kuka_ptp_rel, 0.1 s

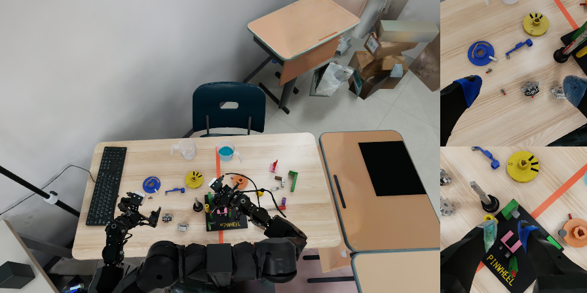R joints 24 26 -51 104 33 -4 -55, 294 16 171, 45 49 -75, 75 -67 1, 24. L joints 42 -53 -32 108 -55 -29 33, 254 279 212, 67 -31 -68, -43 -90 -1, 92. Camera -87 -10 1242, 50 0 -87, -3 -100 -2

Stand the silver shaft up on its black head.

R: PTP_REL {A1 0.87, A2 -2.95, A3 -1.72, A4 -3.28, A5 -1.03, A6 -0.67, A7 -1.54}
R: GRIP(25.0)
